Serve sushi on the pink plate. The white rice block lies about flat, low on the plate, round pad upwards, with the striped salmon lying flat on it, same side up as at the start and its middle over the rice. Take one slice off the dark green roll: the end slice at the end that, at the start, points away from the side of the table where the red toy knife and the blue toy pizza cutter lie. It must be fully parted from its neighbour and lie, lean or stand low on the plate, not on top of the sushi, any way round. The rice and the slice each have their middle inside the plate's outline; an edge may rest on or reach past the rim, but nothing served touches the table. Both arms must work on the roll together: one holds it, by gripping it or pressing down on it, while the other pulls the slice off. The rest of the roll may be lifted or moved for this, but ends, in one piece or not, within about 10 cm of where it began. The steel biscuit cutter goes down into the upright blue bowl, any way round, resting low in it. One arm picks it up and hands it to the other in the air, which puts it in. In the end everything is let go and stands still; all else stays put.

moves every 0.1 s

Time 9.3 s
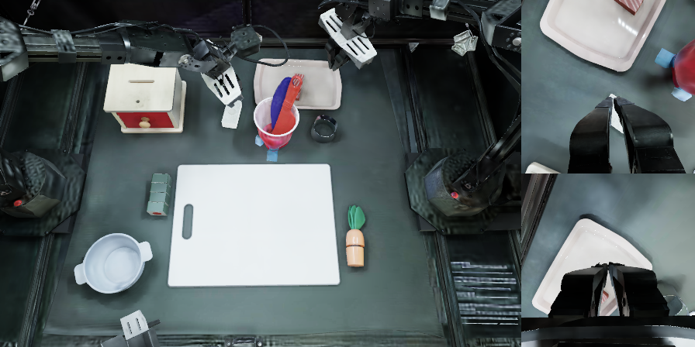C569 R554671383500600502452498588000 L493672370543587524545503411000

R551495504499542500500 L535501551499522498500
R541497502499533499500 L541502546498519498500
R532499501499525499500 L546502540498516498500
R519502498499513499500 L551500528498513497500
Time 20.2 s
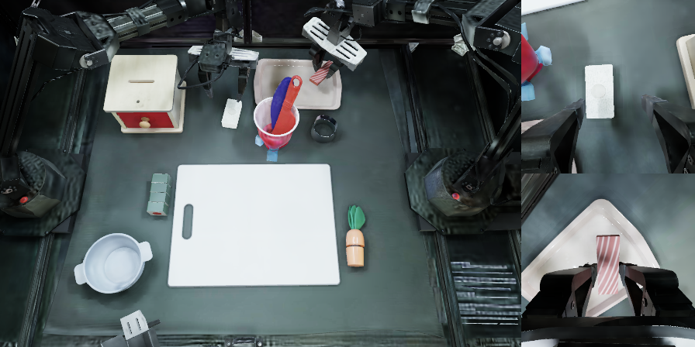C569 R547675383501600502432499573024 L486677362495585448401502514058

R543490504500540502490 L518532505502501499500
R544491503500540501490 L510528499
R545491503499540501490 L504524495
R537493501499532501490 L501519493
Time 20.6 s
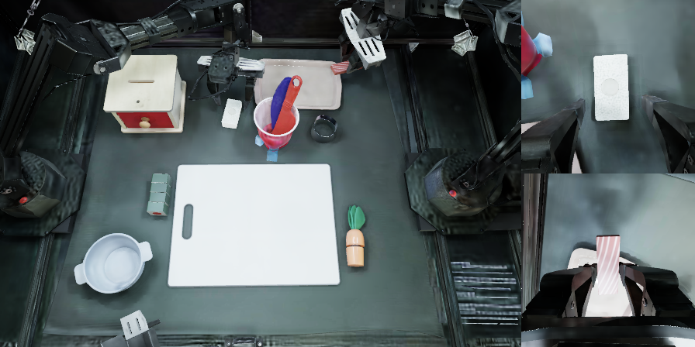C569 R562672385500600502475498597024 L489685362495586449401503514058

R529495501500525500490 L499516493
R516498498499514500490 L499511496
R508499497499506500490 L500506498
R504500497 L500503500
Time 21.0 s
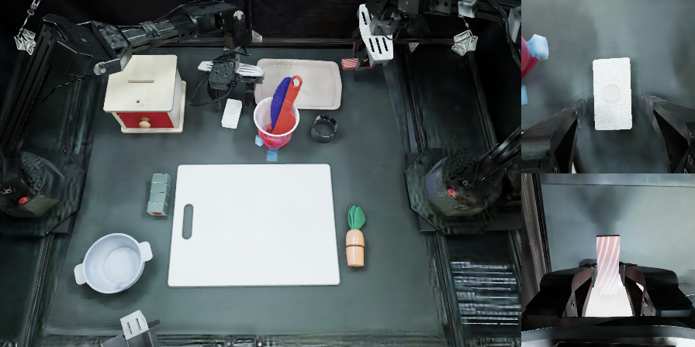C569 R566671386500600502490498600024 L489687360495586449401503514058

R504500496 L500504499
R504500496 L500504499500501501460
R503500497 L500505499500501501460
R503500497 L500504499500501501460
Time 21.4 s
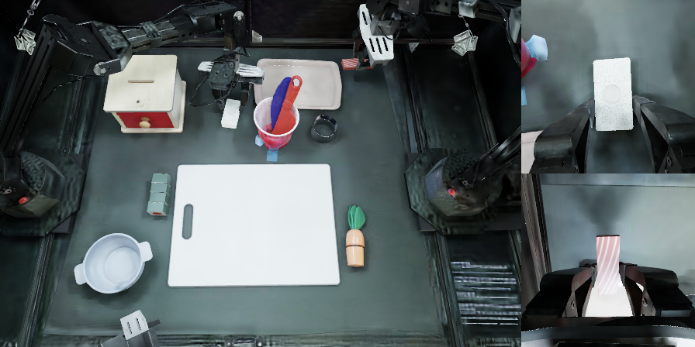C569 R566671386500600502491498600024 L488687360495586449401502514035

R503500497 L500505498500500501466
R502501497 L500504499500501500466
R503500497 L501504499500500500466
R502500497 L500504499
R503500496 L501504499
R502500497 L501504499
R503501497 L500504499
R503500497 L500504500
R503500497 L500504499
R503500496 L500503499
R503501497 L500504499
R502501497 L500504499
R503501497 L500504499
R502500497 L500503499
R503500496 L500504499
R502500497 L500504499
R503501496 L500504499
R502501497 L500504499
R503501497 L501489502
R503499497 L502472504501500499490
